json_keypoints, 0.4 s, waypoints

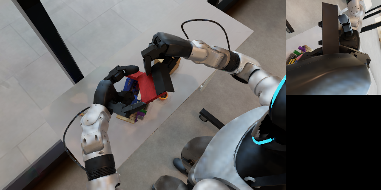R 293 -4 299, -4 86 -51, 47 47 75, 8, tips -19 82 126, -19 96 121, -51 43 53. L 291 40 307, -53 -77 35, 80 -60 -10, 92, tips 23 21 126, 24 125 126, 47 33 51. Camera 134 191 719, 28 -30 -91, -73 -68 0
{"right": {"points": [297.5, -107.2, 360.0, 286.5, -10.7, 288.2, 299.7, 2.5, 309.4], "thumb": [-19.0, 81.8, 125.6], "index": [-18.8, 95.8, 121.0], "middle": [-50.6, 42.7, 53.3]}, "left": {"points": [355.1, 132.8, 264.7, 336.0, 6.8, 300.9, 246.5, 73.8, 312.4], "thumb": [23.2, 21.3, 126.1], "index": [24.0, 124.7, 126.2], "middle": [47.2, 33.2, 50.8]}}

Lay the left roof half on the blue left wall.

{"right": {"points": [297.3, -107.2, 360.0, 288.4, -8.7, 291.3, 297.7, 0.6, 306.3], "thumb": [-19.1, 81.3, 125.8], "index": [-18.9, 96.2, 121.1]}, "left": {"points": [340.9, 113.9, 257.6, 319.3, -9.9, 295.9, 234.4, 54.1, 305.9], "thumb": [23.1, 21.9, 126.3], "index": [23.9, 124.0, 126.3]}}
